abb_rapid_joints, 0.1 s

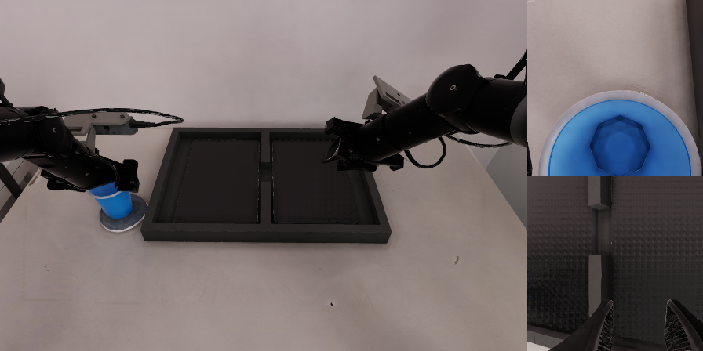R joints 13 104 -79 31 42 2, 428 -114 138, 40 48 -78, 0 -85 -53, 29. L joints 0 102 -65 -5 30 4, 424 288 75, 43 -1 -90, -1 -100 0, 93. Camera 10 11 512, 71 0 -70, 0 -100 1
T_ROB_R: MoveAbsJ [13.0,104.1,-78.8,31.2,41.9,1.7], vmax, fine, tool0;
T_ROB_R: g_MoveTo 29.3;
T_ROB_L: MoveAbsJ [0.0,101.9,-64.9,-4.9,30.3,4.2], vmax, fine, tool0;
T_ROB_L: g_MoveTo 93.0;

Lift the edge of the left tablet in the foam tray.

T_ROB_R: g_MoveTo 28.5;
T_ROB_L: MoveAbsJ [0.3,98.0,-65.9,-4.5,35.1,3.8], vmax, fine, tool0;
T_ROB_L: g_MoveTo 93.5;
